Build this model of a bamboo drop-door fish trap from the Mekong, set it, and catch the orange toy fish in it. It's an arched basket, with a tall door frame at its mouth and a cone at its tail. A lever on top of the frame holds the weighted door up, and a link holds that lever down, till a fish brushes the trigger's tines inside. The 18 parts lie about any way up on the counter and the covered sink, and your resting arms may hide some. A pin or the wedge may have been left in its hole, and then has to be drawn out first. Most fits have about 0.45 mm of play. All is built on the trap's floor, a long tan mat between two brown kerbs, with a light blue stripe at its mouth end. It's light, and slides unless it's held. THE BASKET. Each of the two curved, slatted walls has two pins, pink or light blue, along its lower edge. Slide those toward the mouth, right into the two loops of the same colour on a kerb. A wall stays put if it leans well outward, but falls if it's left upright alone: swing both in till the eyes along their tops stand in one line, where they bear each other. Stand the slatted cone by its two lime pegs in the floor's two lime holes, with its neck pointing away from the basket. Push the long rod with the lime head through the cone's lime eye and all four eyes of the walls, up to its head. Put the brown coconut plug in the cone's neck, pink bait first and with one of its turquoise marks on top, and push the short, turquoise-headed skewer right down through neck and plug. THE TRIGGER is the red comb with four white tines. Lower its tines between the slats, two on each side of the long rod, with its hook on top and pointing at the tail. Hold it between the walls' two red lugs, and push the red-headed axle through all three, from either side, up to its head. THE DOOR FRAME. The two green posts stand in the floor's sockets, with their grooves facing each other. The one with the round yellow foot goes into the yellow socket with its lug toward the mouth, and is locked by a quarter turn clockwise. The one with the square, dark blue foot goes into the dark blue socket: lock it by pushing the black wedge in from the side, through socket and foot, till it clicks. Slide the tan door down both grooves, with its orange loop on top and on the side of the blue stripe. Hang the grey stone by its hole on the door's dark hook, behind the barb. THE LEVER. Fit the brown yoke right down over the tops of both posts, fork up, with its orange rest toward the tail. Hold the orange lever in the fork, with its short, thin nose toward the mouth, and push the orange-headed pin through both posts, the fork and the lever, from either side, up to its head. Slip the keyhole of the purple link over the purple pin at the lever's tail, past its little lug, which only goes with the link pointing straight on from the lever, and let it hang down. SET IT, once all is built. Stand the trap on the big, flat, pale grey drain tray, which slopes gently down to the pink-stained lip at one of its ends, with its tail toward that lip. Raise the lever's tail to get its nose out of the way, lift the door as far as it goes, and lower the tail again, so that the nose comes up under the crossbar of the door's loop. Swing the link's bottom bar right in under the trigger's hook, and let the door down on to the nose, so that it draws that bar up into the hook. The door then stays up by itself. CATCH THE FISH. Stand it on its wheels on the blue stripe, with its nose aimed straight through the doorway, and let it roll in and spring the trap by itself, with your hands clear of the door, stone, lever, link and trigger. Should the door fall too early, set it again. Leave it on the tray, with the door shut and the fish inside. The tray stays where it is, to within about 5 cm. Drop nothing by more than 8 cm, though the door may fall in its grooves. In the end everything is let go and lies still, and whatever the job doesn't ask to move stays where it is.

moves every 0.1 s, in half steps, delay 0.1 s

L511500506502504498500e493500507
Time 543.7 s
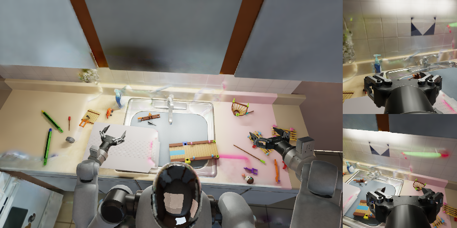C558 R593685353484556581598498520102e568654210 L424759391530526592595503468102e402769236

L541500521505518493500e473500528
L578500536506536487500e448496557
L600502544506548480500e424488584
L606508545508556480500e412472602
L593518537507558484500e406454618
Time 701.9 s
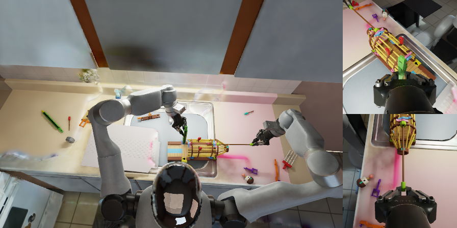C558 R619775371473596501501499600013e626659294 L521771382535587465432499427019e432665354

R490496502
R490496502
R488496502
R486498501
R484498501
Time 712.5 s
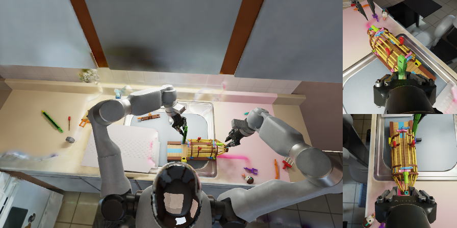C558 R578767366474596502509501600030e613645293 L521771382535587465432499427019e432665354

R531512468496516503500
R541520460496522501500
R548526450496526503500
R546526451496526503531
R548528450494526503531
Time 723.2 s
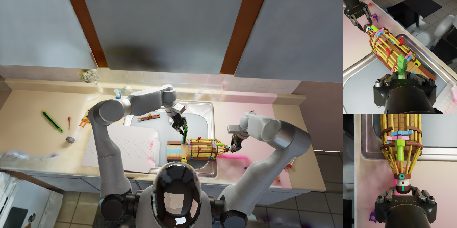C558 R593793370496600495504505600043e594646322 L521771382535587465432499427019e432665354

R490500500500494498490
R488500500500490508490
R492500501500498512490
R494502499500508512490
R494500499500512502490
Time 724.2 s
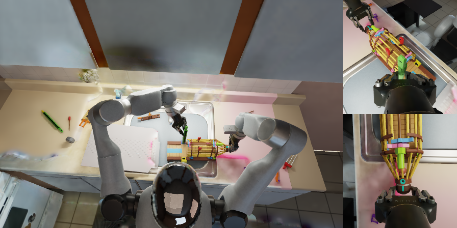C558 R590793370499600494504506600043e591645322 L521771382535587465432499427019e432665354

R482502501501500514490
R482502499501508514490
R482502499501512506490
R487500498501512496490
R488498500501500496490
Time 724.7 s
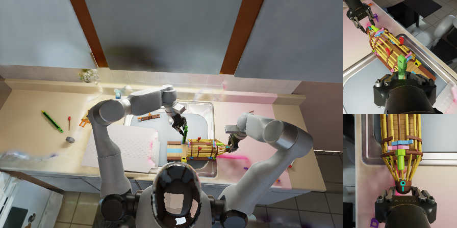C558 R588793370494600495507506600044e596646321 L521771382535587465432499427019e432665354

R488498502500492500490
R494500501500494502490
R498500502
hold
hold
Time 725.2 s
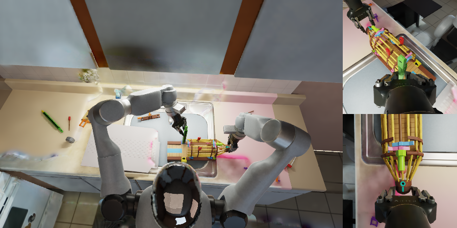C558 R588793370496600495504505600044e594646321 L521771382535587465432499427019e432665354

hold
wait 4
R498500500500500502519
R500500500500500502519
R500500500500500500517
R504500499500500498506
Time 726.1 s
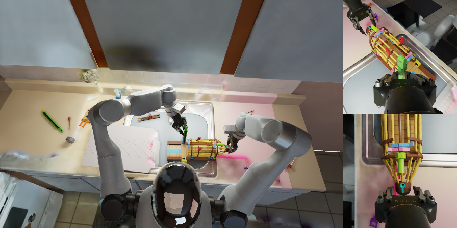C558 R587793370495600495504505600058e594646321 L521771382535587465432499427019e432665354

hold
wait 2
R502484500
R502470502
R509454515502498498500
R515448526503496493500
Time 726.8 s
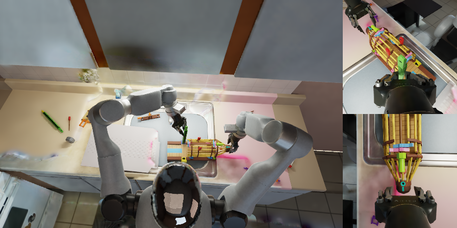C558 R588789370495600494504506600061e593644320 L521771382535587465432499427019e432665354

R526446552506492487500
R533448567506490480500
R535460575506488478500
R534474571506488480500e488510523
R535482567505490481500e499516525
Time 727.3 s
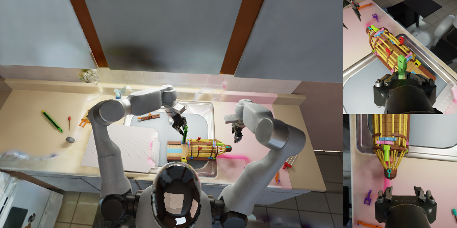C558 R595778384510599499496502600061e586642320 L521771382535587465432499427019e432665354

R518488541504496489500
R518490541504494489469
R527490554503490483469
R533486567505488481478e495522529
R533496569506488480494e506528531
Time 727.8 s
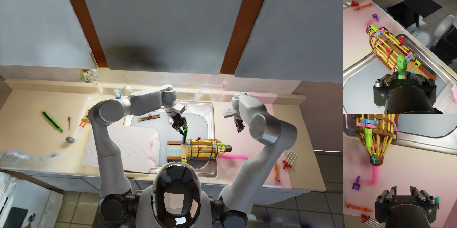C558 R603775397524597503488500599034e584645326 L521771382535587465432499427019e432665354

R531508567507490482500
R528514560505492483500
R528520560505490483500
R530528561505490483500e506546542
R531534557503492481500e512552542
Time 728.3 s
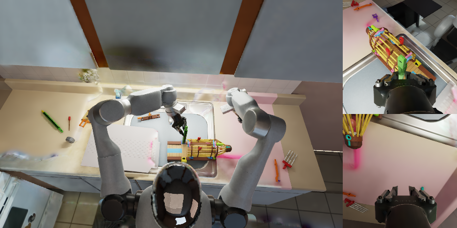C558 R611777413539591511478497598031e581652336 L521771382535587465432499427019e432665354

R525540556503492485500
R527542556505490485500
R529540558505490483500
R520526533502496489500e511542524
R519524533502496489500e518542521
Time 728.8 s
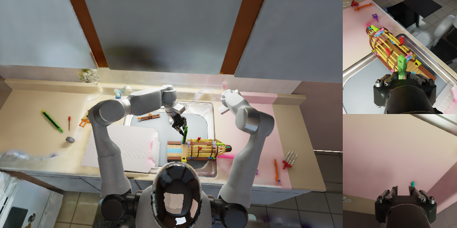C558 R618786427551584518470498595031e580664346 L521771382535587465432499427019e432665354

R520528539504496491500
R517534537502494489500
R516524532502494489500
R510512520501498494500e516526509
R509510515501498496500e523524504
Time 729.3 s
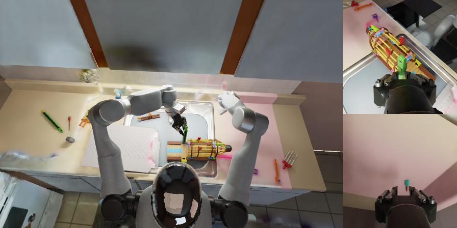C558 R622792435558579522465499594031e581673351 L521771382535587465432499427019e432665354

R507514515502498498500
R509514513
R509510513501498496500
R507506513
R506508509e519520503
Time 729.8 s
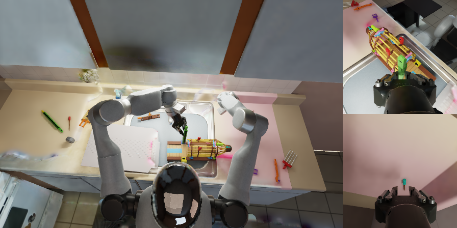C558 R624794438560577524464499593031e583678353 L521771382535587465432499427019e432665354

R506508511501498496500e523522502
R506512509
R502510502
R504502499
hold
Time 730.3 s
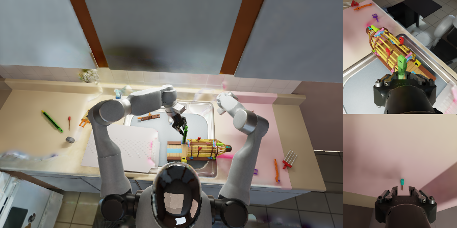C558 R625796441561575525463499593031e585682354 L521771382535587465432499427019e432665354

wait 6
R500504500504500491500
R500510500507500482500
R491522496508498476500
R491526496509496472500e470538522
R502530498507496474500e479550520
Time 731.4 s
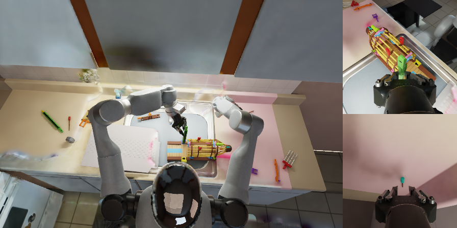C558 R626796441571564530463498593031e581685356 L521771382535587465432499427019e432665354

R510538498506498478500
R520534508504500487500
R523528512
R525516514502500498500
R518510509e522522498
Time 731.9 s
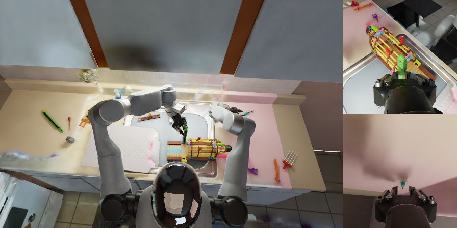C558 R630804442578554532462499593031e578696359 L521771382535587465432499427019e432665354

R515512505e524522497
R513514502
R513510504
R511508504
R507506505
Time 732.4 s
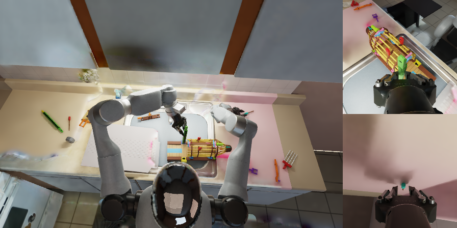C558 R634806444578553532462499593031e582700359 L521771382535587465432499427019e432665354

R507508503
R509508504e518516497
R511508504e522516496
R506508499
hold
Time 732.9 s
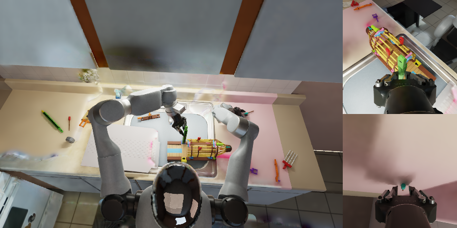C558 R636807445578553533462499592031e584703358 L521771382535587465432499427019e432665354

R498502500500500500469
R500502500500500500469
R498502500500500500480
R498502500500500500489
R498502500500500500489
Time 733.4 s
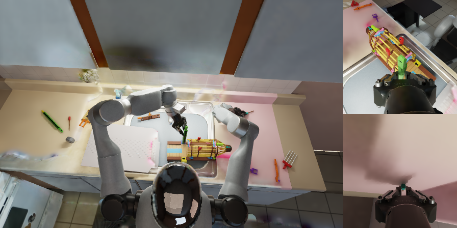C558 R637807445578553533462499593012e584703358 L521771382535587465432499427019e432665354

R498500498500500500489
R498500498
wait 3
R498486500
R500470500
R500446500
R502432498501500504490
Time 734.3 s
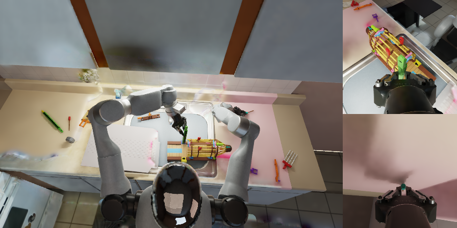C558 R635804444578553532462499592012e585699357 L521771382535587465432499427019e432665354

R497428486496502513490
R492430479495504519490
R482440471495504525490
R476452462492504532490
R477458455491504536490
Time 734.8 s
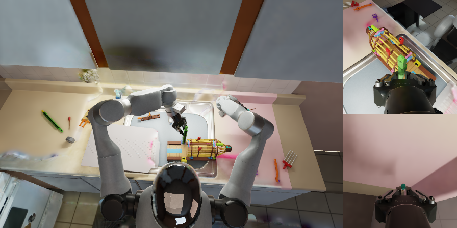C558 R632790439569567528464499593012e592683351 L521771382535587465432499427019e432665354

R475458456491506538490
R475460456491506538490
R474458458491506536490
R476460458493506536490
R474460458493506538490
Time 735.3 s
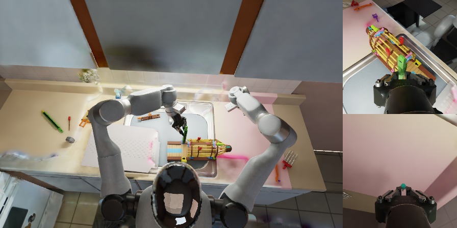C558 R624781426544588517469498595012e605672338 L521771382535587465432499427019e432665354

R470464451493508536490
R468468449494508534490
R478480468496504523490
R479484465498506521490e518486468
R466484451497508525490e521482459
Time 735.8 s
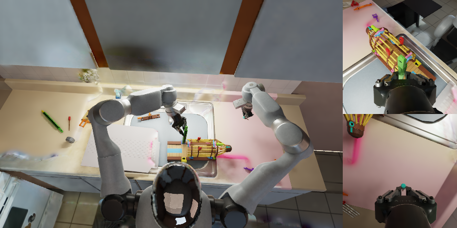C558 R615775415518598509474496597012e615669326 L521771382535587465432499427019e432665354

R473482452498508521490
R470488451496508523490
R463488444497510525490
R466488447496510523490
R461486446497508525490e522490453
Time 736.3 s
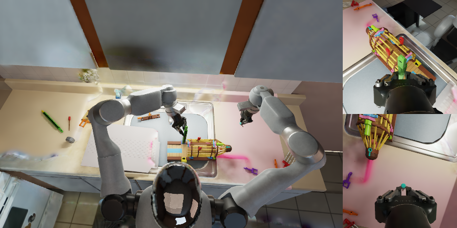C558 R606771402498600505483495598012e622667316 L521771382535587465432499427019e432665354

R461486444497508527490e521490449
R470488447498508523490
R467488445496508523490
R461488442495510525490
R464488448496510523490
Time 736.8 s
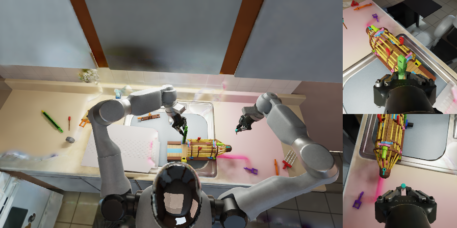C558 R595768388476597502490496599012e628668304 L521771382535587465432499427019e432665354

R466490451496508523490e519504452
R469490457498506521490e512500457
R479492463499506515490
R480492469498506513490
R488496482500504508490
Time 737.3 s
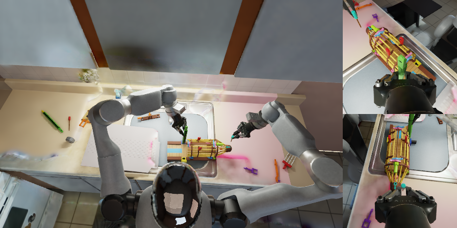C558 R587765377460592501497498600012e633670294 L521771382535587465432499427019e432665354

R491496487500504508490
R491496487500504508490e499494486
R491496487499504506490e498490488
R496498489499502504490
R494496491
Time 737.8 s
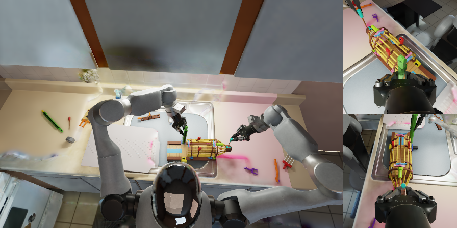C558 R584764373454589501499499600012e635671290 L521771382535587465432499427019e432665354

R494498491499502506490
R492496489499504506490
R497498493e496490491
R497498496e493486497
hold
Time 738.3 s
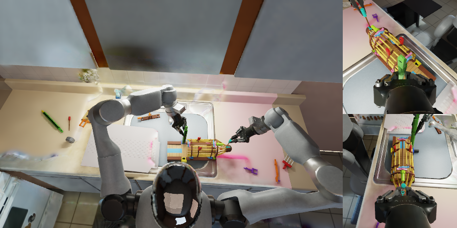C558 R582764370450587500501500600012e635671288 L521771382535587465432499427019e432665354

hold
R503500504
R503500504
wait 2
R504500501501500504490
R509500502
R510500500501500506490
R508502499501500508490
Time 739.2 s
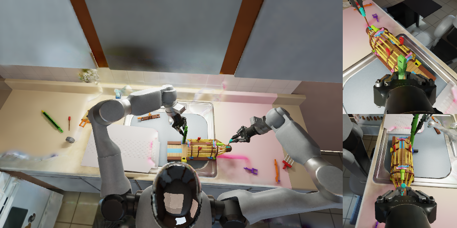C558 R584764371449586501501499600012e635671287 L521771382535587465432499427019e432665354

R506508499e498496500
R502512500e493488507
R502508500
R500508498
R500512498
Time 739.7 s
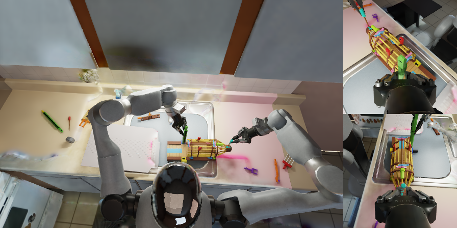C558 R585765371447585502501499600012e635671287 L521771382535587465432499427019e432665354

R500512498
R497512496e494490509
R498514498e492490510
R499510496
R499510496
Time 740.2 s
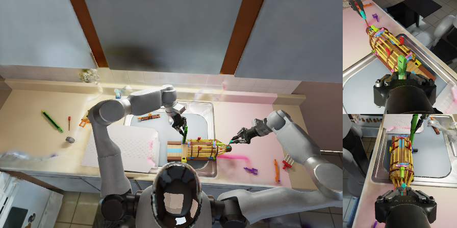C558 R585767371447585502501498600012e634670289 L521771382535587465432499427019e432665354

R497514496
R497518496
R500500500
R500500500
hold
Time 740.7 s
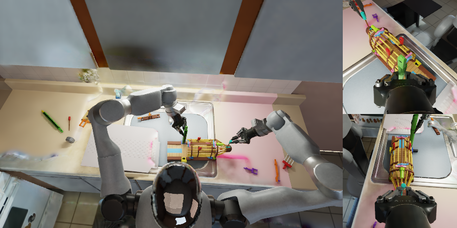C558 R584768371446584502501498600012e634670289 L521771382535587465432499427019e432665354

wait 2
R500498498
R500494498
R500492498
R500488500
R500490502
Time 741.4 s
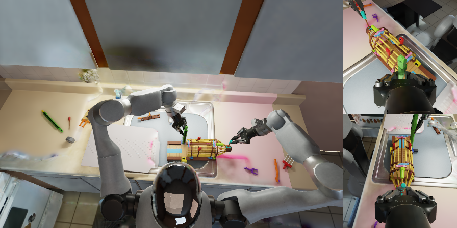C558 R584767371447585501501499600012e634669289 L521771382535587465432499427019e432665354

R500494502
hold
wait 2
R499500496503500504490
R499502492501500508490
R497510493501500506490
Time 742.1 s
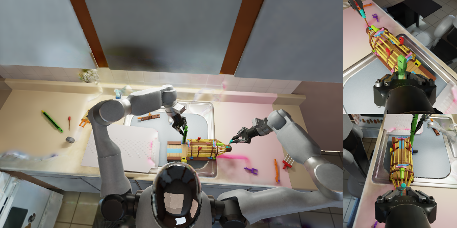C558 R584766371446584502501498600012e634669288 L521771382535587465432499427019e432665354

R497514496
R498510498
R500512498e494494511
R500516498e494492511
R500514498
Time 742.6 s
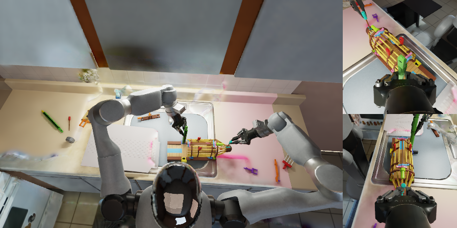C558 R584768370444583503501497600012e635670288 L521771382535587465432499427019e432665354

R500512498
R500514498
R500510498
R500512498
R500516500
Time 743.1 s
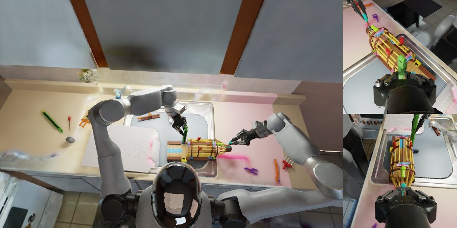C558 R584770370444583503501498600012e634670289 L521771382535587465432499427019e432665354

R500516498
R500516498
R500516498
R500516498
R500516498
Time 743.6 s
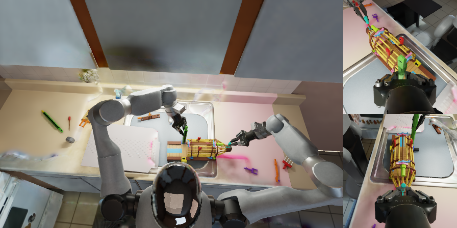C558 R584773370444583503501498600012e635671290 L521771382535587465432499427019e432665354

R500518498
R500516498
R500516498
R500518498
R500516498
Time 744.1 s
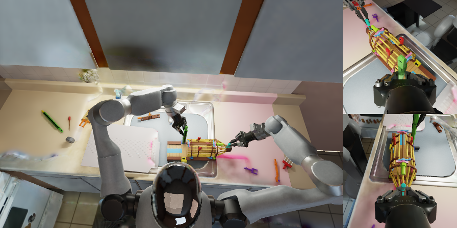C558 R584776370444583503501498600012e635672291 L521771382535587465432499427019e432665354

R500516498
R500516498
R500516498e498500513
R500516498e496500513
R500518498
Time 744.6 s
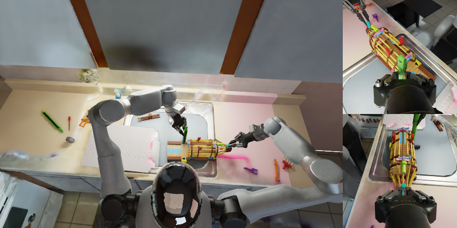C558 R584779370444583503501498600012e635672293 L521771382535587465432499427019e432665354

R500518498
R502518500
R506518499
R506512499
R500500500
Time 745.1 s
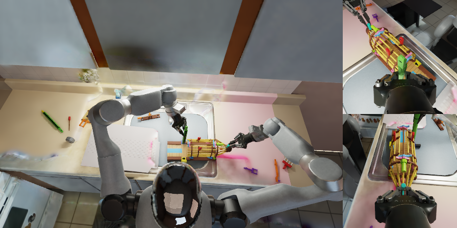C558 R584781370444583502500497600012e635673294 L521771382535587465432499427019e432665354

hold
hold
hold
hold
R502502500500498500520 L500500500500500500520
R500502500500498500520 L500500500500500500520
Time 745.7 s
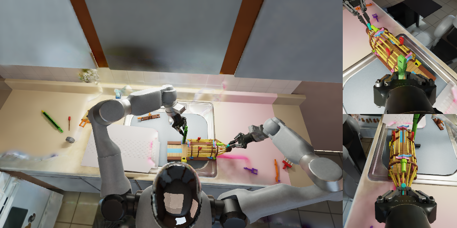C558 R584781370444583502501498600013e635672294 L521771382535587465432499427019e432665354

R500502500500500500516 L500500500500500500517
R498498500500500502505 L500500500500500500506
hold
hold
hold
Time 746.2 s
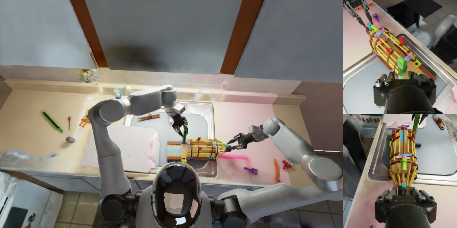C558 R584782370444583502501498600030e635672294 L521771382536587466432499427037e432665354

R508488500 L493486505
R518476499 L488472510
R535472500501500496500 L469462520503502504500
R546474497500498492500 L453460523507504505500
R558488495501496485500 L437472522512506508500
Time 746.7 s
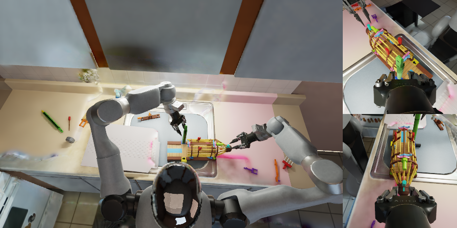C558 R590777369445584501499498600031e635671292 L516765384533588466430499428037e430663352

R564502492501496482500 L428484516512508512500
R553506490499496484500 L436492508509508513500
R553514490499496484500 L436498506510508512500
R559524489498494480500 L430506507513508514500
R561530486500494478500e484478513 L425508504515510513500e490466467
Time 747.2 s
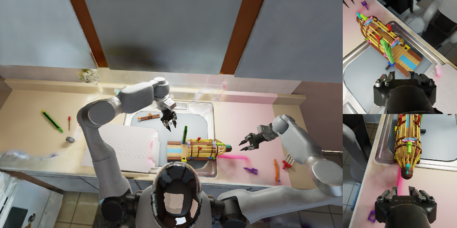C558 R603780367458591499495499600031e634669290 L501763388522594473426498433037e426657347

R541522490499496484500e486480513 L449506501510508508500e499472474
R542522486497496484500 L445504502508506511493
R553528488498494480500 L434508504511508514493
R560534485498494478500 L426506506515510515495
R540524486497496486500 L449504501510506510500
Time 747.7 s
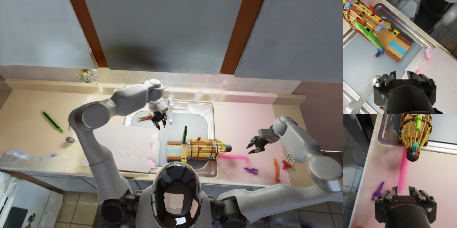C558 R616786364474596497491500600031e631666293 L484765390510598483421497438032e423651340

R540522484497494486500 L449504500508506509500
R552524486501492482500 L434508504510510512500
R556528483501490482500 L425508504513510514500e493472465
R536518487498494488500 L451506499510506508500e501476473
R536510487500492490500e493490505 L447506500508506509500
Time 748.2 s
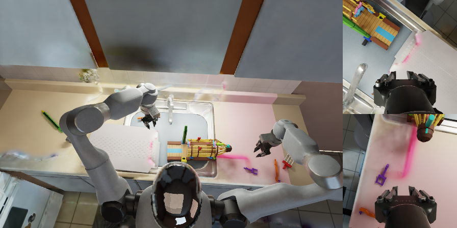C558 R628793361488599496485503599031e631665294 L470766391499600493418495444031e420647334

R548510485502486487500 L436508504510508510500
R553510480502484487500 L426508506510508510500
R534506487500490492500 L451506501505504507500
R532502486503488495500 L450508503505504505500
R540498484505482495500 L437510512507506505500
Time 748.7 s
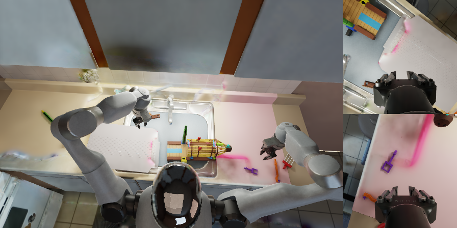C558 R639795358498600496474503597031e630664293 L455768393491600501415493448031e416645329

R545498479503482495500 L427512510507504503500e473498477
R530498486504488497500 L452508505504502501500e486494482
R532496488504486497500 L450508505504502501500
R540494484504480497500 L439512512504504501500
R545494481506480497500 L427514512504504501500
